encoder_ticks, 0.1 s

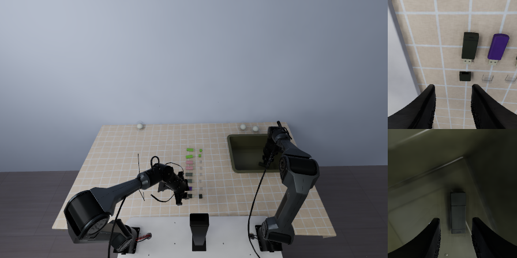R joints -11 116 -79 -6 66 104, 347 -390 56, -12 -9 -99, -92 38 8, 33. L joints -41 87 -48 -27 46 -116, 162 48 92, -9 -37 -93, 100 -2 -10, 32. Camera -70 9 866, 62 0 -78, -1 -100 -1
1919,3367,1147,1974,2797,3231,33,1582,3037,1505,1741,2569,729,32

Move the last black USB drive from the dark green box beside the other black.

1914,3378,1126,1974,2824,3223,34,1577,3038,1495,1751,2552,718,34
